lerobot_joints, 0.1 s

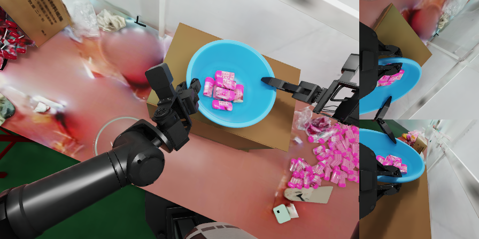R joints -65 -61 42 -93 -141 48 -45, 592 -224 416, 62 45 -64, 4 -84 -55, 17. L joints 56 131 58 -122 158 -18 37, 583 64 418, 74 -35 -57, 3 -83 56, 18. Camera 350 185 910, 20 -15 -97, -6 -99 14
{"right_j1.pos": -65.4, "right_j2.pos": -60.7, "right_j3.pos": 41.7, "right_j4.pos": -93.3, "right_j5.pos": -141.2, "right_j6.pos": 47.6, "right_j7.pos": -45.0, "right_grip.pos": 18, "left_j1.pos": 56.2, "left_j2.pos": 131.1, "left_j3.pos": 58.2, "left_j4.pos": -121.8, "left_j5.pos": 158.0, "left_j6.pos": -17.9, "left_j7.pos": 36.8, "left_grip.pos": 19}

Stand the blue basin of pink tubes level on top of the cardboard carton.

{"right_j1.pos": -66.2, "right_j2.pos": -60.2, "right_j3.pos": 41.9, "right_j4.pos": -90.9, "right_j5.pos": -140.2, "right_j6.pos": 48.9, "right_j7.pos": -44.2, "right_grip.pos": 0, "left_j1.pos": 56.9, "left_j2.pos": 133.1, "left_j3.pos": 58.7, "left_j4.pos": -119.1, "left_j5.pos": 158.6, "left_j6.pos": -17.0, "left_j7.pos": 35.8, "left_grip.pos": 0}
